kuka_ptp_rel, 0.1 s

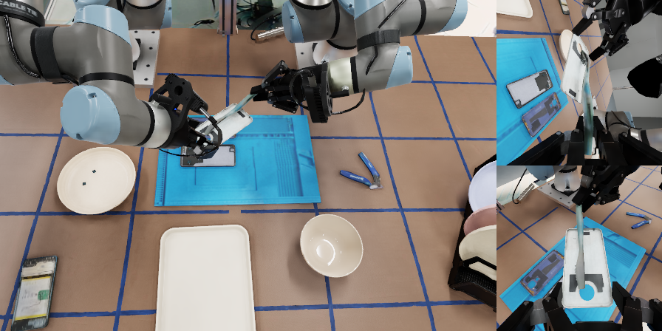R joints 97 -75 94 -86 -59 -131, 451 -52 212, -41 48 -77, 77 64 0, 69. L joints -80 -83 -129 -93 31 51, 346 64 234, -14 -89 -43, -28 -38 88, 15. Camera 853 -12 814, -48 7 -88, 4 100 7

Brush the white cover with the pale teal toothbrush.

R: GRIP(28.5)
L: PTP_REL {A1 -1.57, A2 -1.33, A3 1.08, A4 2.42, A5 -0.88, A6 -2.52}
L: GRIP(0.1)
